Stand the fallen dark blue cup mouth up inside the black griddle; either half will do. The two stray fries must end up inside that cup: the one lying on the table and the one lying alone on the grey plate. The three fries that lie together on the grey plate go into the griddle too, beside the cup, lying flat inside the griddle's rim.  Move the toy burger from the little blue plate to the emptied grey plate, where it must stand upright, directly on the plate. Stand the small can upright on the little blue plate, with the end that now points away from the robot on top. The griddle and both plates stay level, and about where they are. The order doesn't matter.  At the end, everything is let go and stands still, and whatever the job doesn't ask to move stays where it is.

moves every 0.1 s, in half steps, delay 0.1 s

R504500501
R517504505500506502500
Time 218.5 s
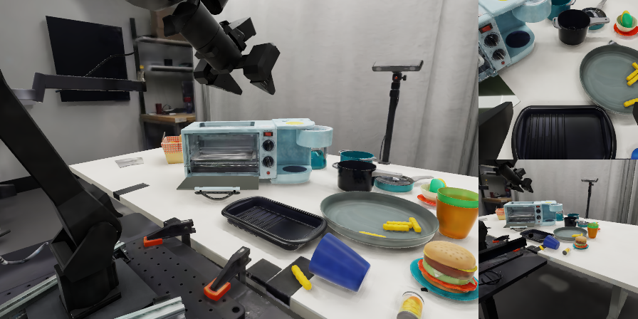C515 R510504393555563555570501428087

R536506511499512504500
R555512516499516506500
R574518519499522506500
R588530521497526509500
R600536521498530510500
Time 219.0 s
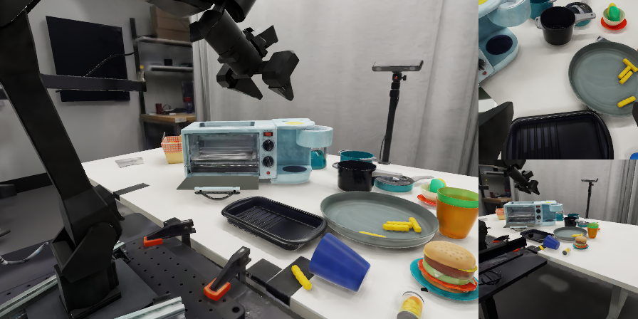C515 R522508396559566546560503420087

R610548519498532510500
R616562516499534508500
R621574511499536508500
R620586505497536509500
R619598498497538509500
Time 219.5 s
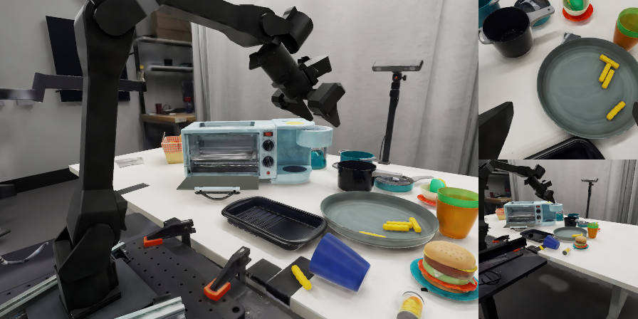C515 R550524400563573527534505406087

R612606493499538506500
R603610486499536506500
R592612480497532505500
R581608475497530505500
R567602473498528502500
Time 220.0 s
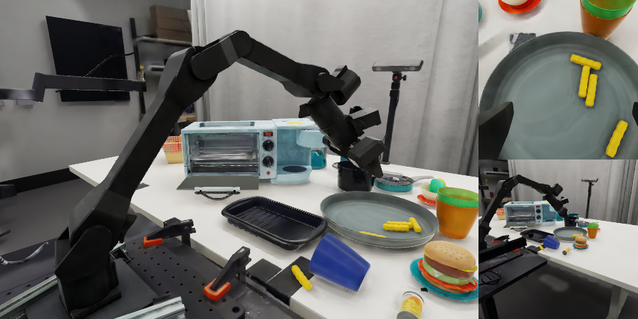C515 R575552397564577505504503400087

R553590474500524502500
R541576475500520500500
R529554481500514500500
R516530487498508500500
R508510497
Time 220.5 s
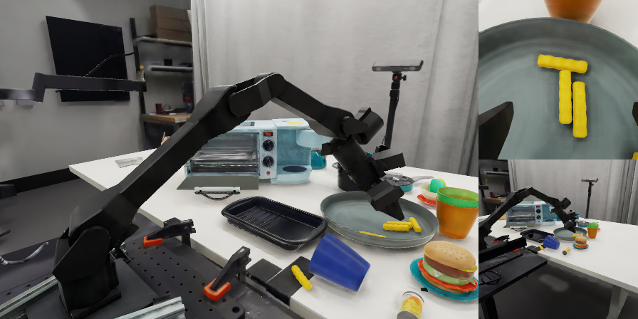C515 R586572391562578493487501401087

hold
hold
hold
hold
R500510500500500500460
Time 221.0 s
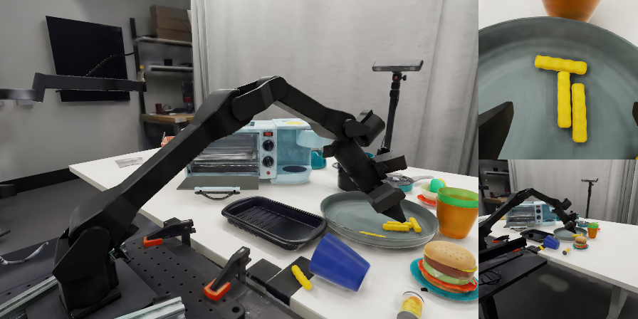C515 R586572391562578492486501401087

R502522498500500500460
R501526496498500502470
R506524497498500502492
R508520499500500500509
R510518498
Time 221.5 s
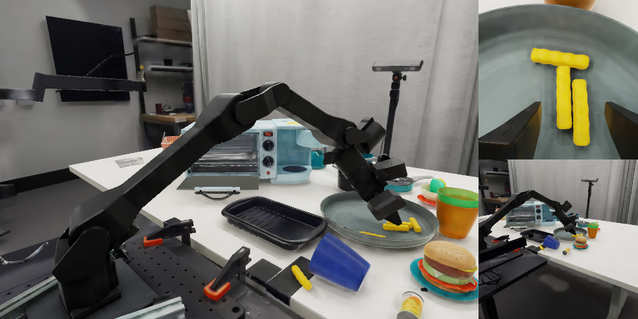C515 R587577390562578492486500401043

R508516499
R506510499
R506510499
R506508499
R504506501
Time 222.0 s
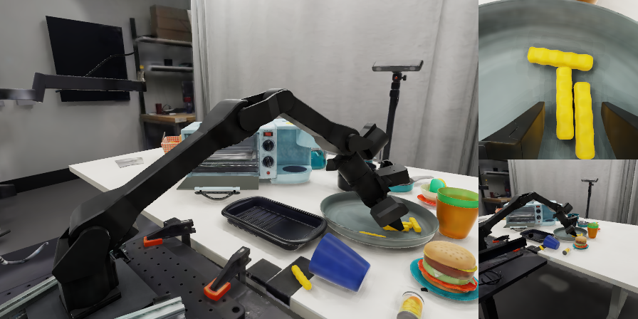C515 R589580390562578492486501401041

R502502500500500500474
R500502498498500500474
R498502500498500500487
hold
hold
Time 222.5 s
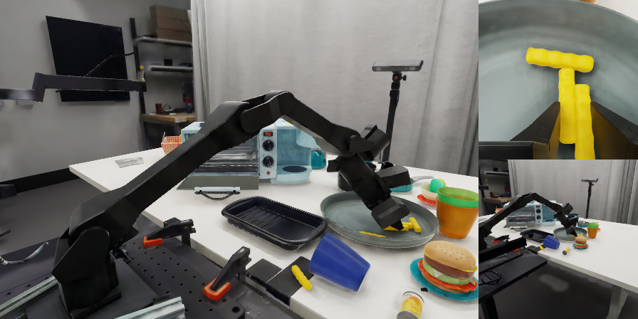C515 R589581390562578491486500401019

hold
R496490501500500500506
R492480499
R494480499
R492478501500498502500
R490478500500496502500
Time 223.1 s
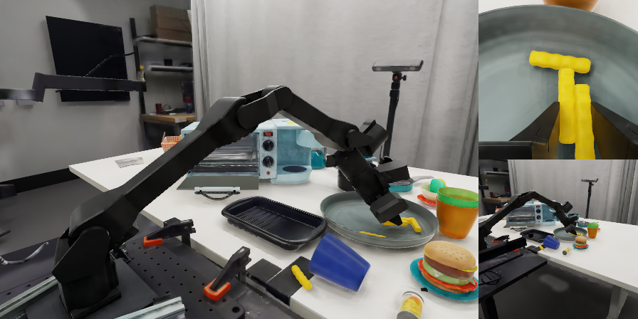C515 R588577390562578491486500401019

R492482501
R498492500
hold
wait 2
R493498505500498500500
R473494522500494502500
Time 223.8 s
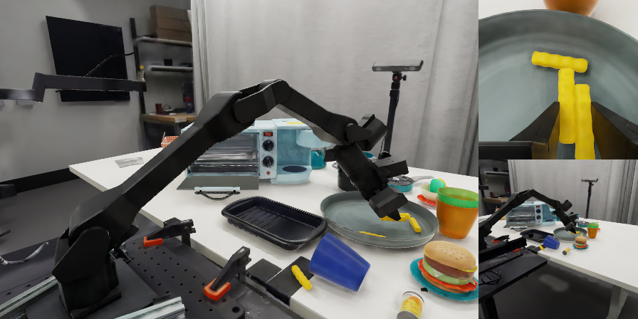C515 R587575390561579492488500401019

R446490543501488504500
R421486563501482504500
R395484569501480506500
R375484568499478506500
R358484565499474506500
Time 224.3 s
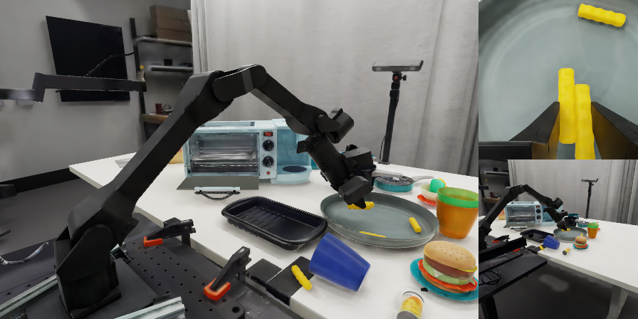C515 R569572403559581500501500400019

R347490554499472506500
R344494539499472506500
R348498522499474508500
R357502506499476506500
R374504497499478506500
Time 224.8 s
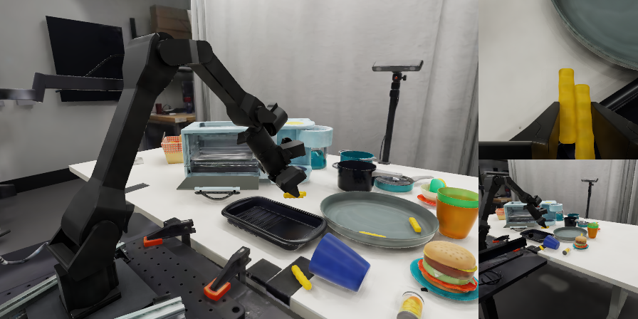C515 R531569413553584513524500403019

R396506492499482504500
R423506490498486502500
R454506491498492502500
R483500497
hold
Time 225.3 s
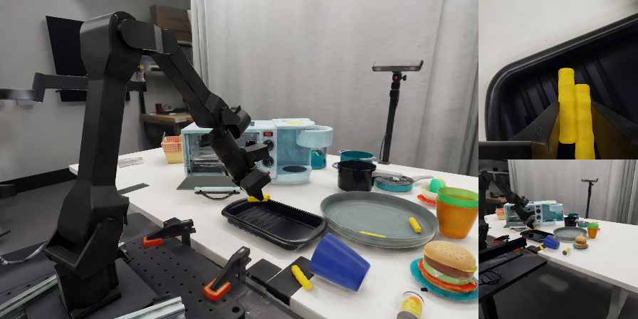C515 R511570411548586518536500407020

hold
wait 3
R496512501
R492522503
R492528503
R494530503
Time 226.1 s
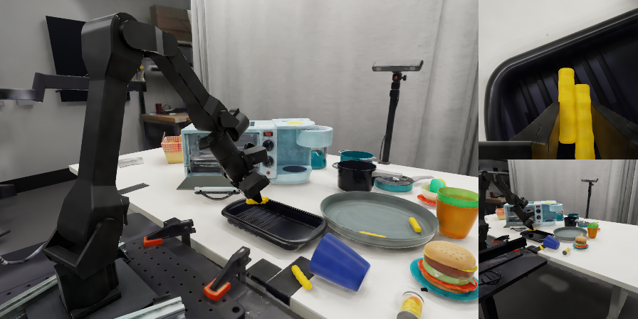C515 R510572412548586518536500407020

R496530503502500498500
R498530500
R500524500
R500518500
R500514498
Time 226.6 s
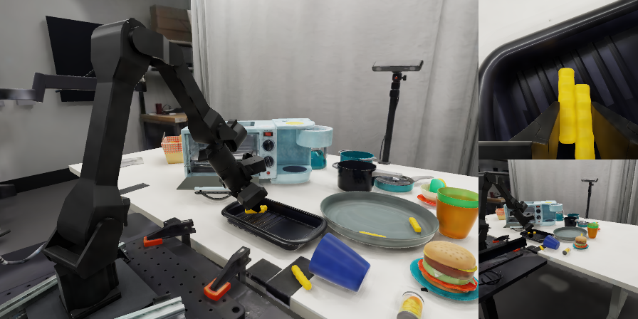C515 R509578412549585519536500407020

R500510498
R500506500
R500506500
R500504500500500500517
R500502500500500500517
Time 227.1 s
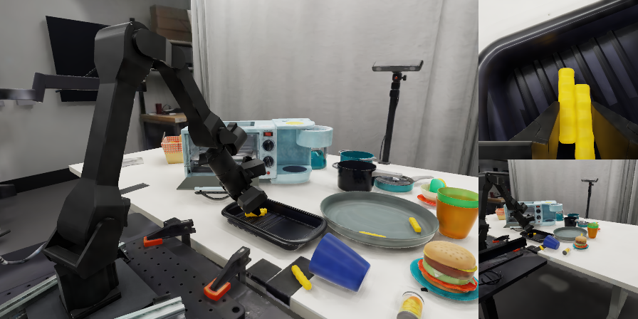C515 R509580412549585519536500407023

R500500500498500500511
hold
hold
hold
hold
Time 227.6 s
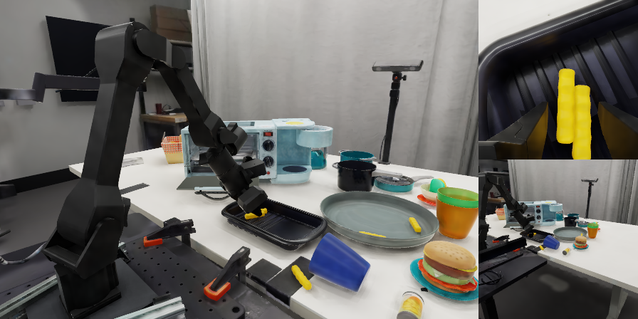C515 R510580412549585519536500407036

R495490497
R493478497
R496482499
R496480499500498500500
R494474499500494500500
R496478499500494500500
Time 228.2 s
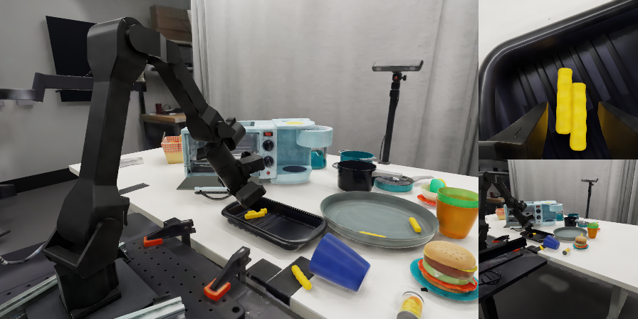C515 R508576411549585519536500407036

R500480498500492500500
R504476497500488502500
R504482497498490502500
R506484499498492502500
R508484499500492500500
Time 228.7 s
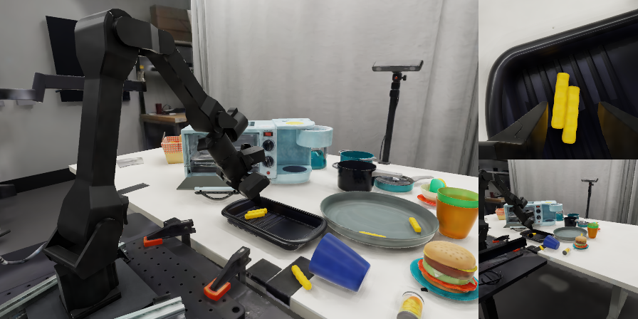C515 R509571411546586522543500410036

R506488499
hold
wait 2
R504500501
R519498507500496500500
R543498514498492502500
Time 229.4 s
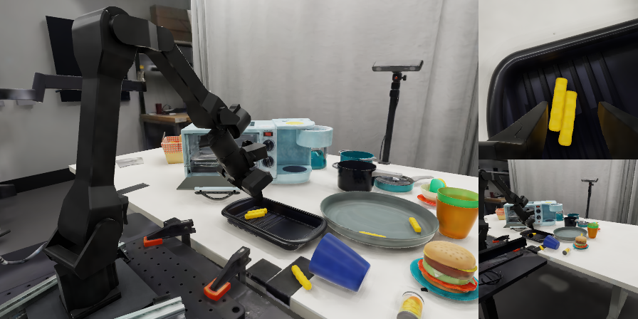C515 R510569411545586524546500411036

R568496518498488500500
R590496518500484500500
R609496513502480498500
R625496507501476496500
R637498497501474492500
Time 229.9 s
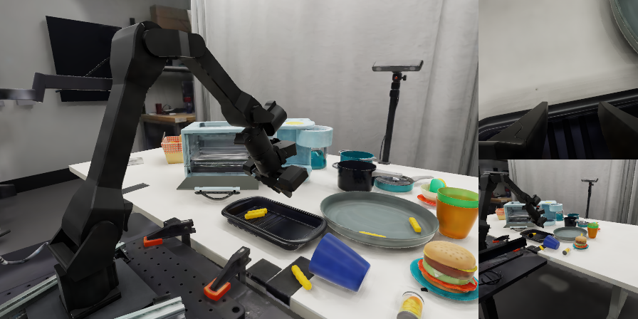C515 R531569414542586529557500418036

R647500483502474490500
R650500464504474487500
R648500451503474483500
R642502437501476482500
R631502431501478480500
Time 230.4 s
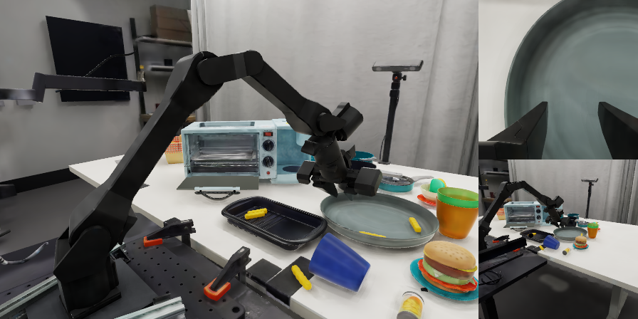C515 R568570406543581540573495432036

R614504424499480480500
R596502426499482480500
R577502433499486482500
R553502451500488486500
R530502471499492492500
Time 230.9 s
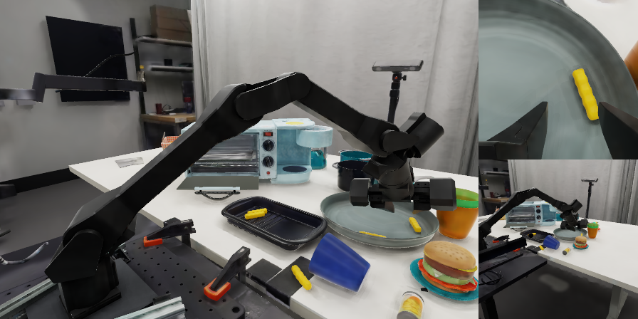C515 R592572388548574547581483444036

R511502490
hold
hold
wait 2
R505508505
R509516509
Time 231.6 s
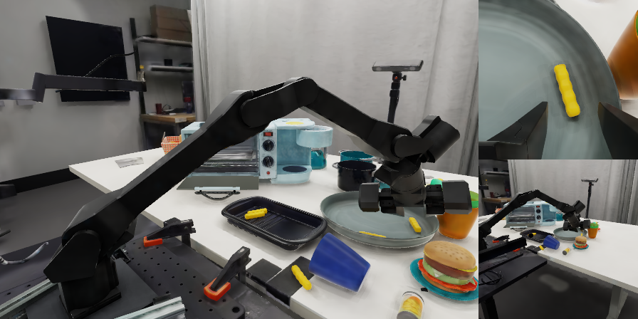C515 R595572386548573548582481446036

R510520511
R507512505
R507510505
R507510507
R507514507
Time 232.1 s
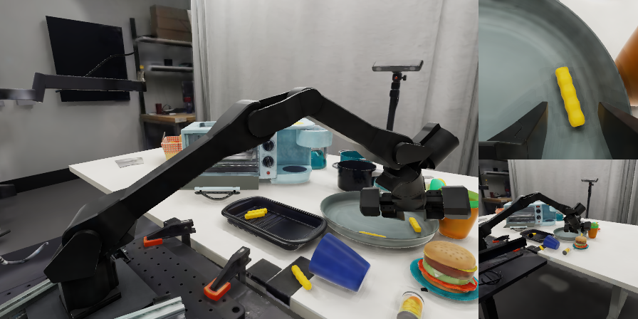C515 R597576388548573548582481446036

R507512507
R507510503
R504510501
R505510503
R503506504
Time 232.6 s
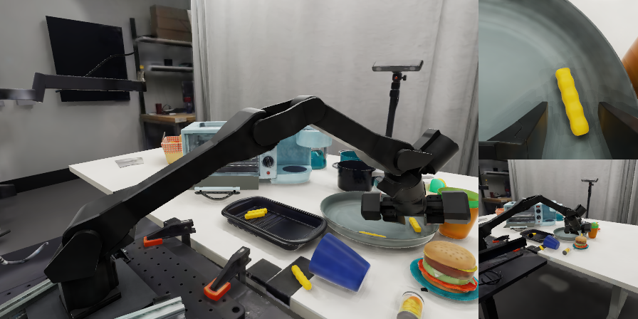C515 R598579389548574548582481446036

R502502502
R502504502
R502502502502500500470
R500500500500500500470
R500502498500500500484
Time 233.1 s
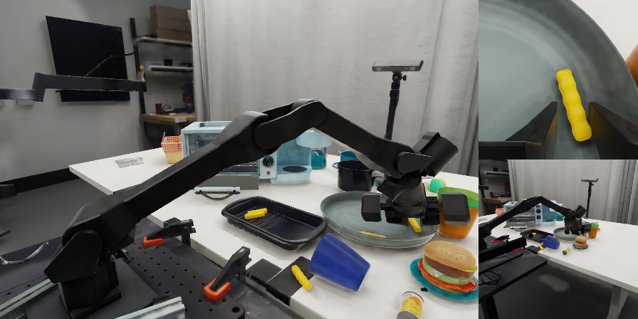C515 R599580390548573548582481446015

hold
hold
hold
R498486500500498500500
R496474501500496500500
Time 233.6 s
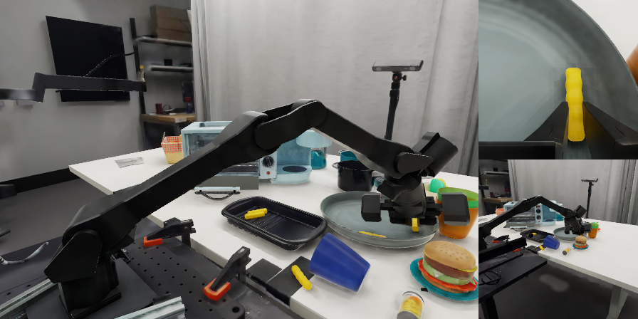C515 R599580390548573548582481446008

R496472501
R498484502
R498496500
hold
hold
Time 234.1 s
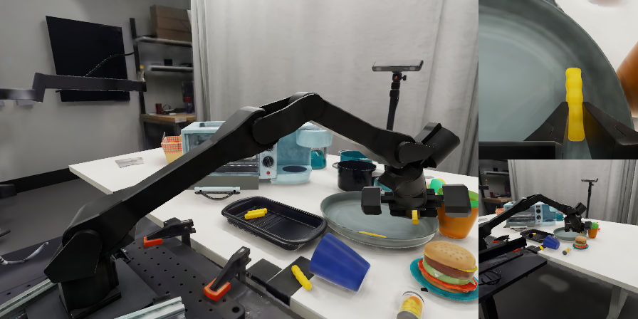C515 R598575390547573549583481447008

hold
hold
R498498502498498500500
R487498510
R474492516498496502500
R458488527498492502500
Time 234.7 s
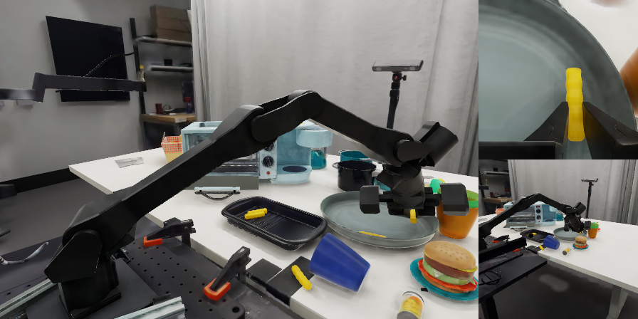C515 R596575391546574549584481449008

R444484533496490503500
R431484535496488503500
R417482537496488503500
R404482535496486503500
R393484531494484501500
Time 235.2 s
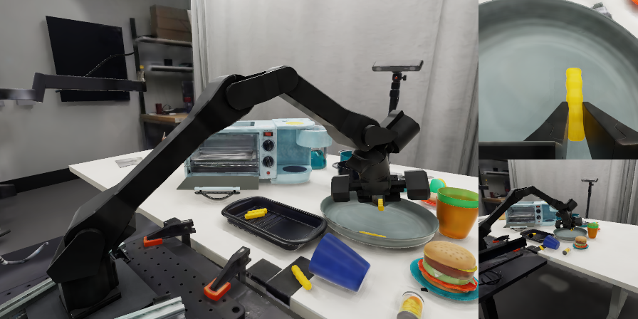C515 R580570399540576551588482457008

R385488526494484503500
R379492519494484503500
R374494512494484503500
R373500504494484501500
R376504497494484501500
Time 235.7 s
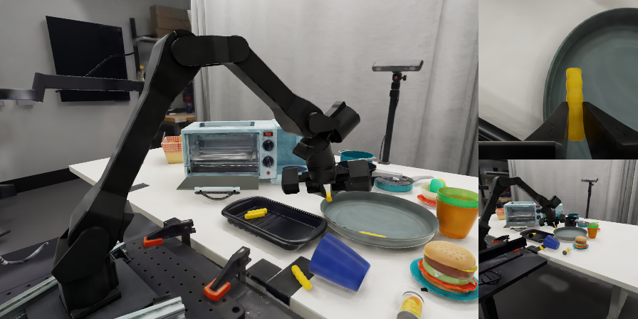C515 R550567405531579552594482471008

R381508490494486501500
R388512485494486501500
R400514481496488501500
R416514481496490501500
R432512482496492501500
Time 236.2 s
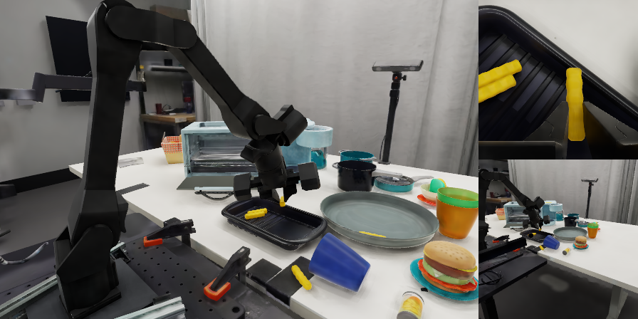C515 R523569402525582552597482483008

R449510486496494501500
R470506490
R489502496
hold
hold
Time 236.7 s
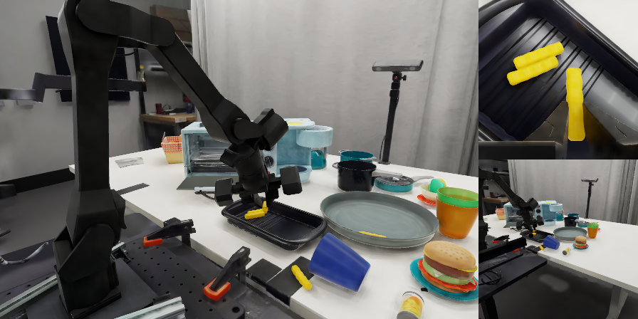C515 R514570399523583551597482487008

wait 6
R496512501
R494522499
R494520499
R498520498
R498526500
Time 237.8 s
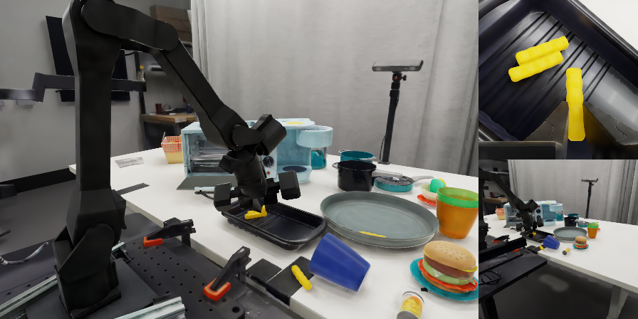C515 R513573399523583551597481487008

R498522498
R500514500
R500512500
R498514500
R498510500
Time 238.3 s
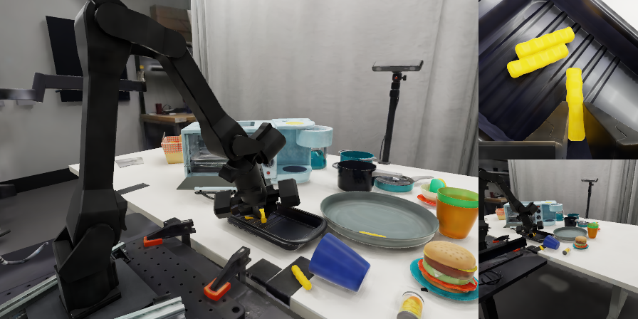C515 R513577399523583551597481487008

R500506500
hold
R500502500500500502519
R500500500500500500519
R500500500500500500512
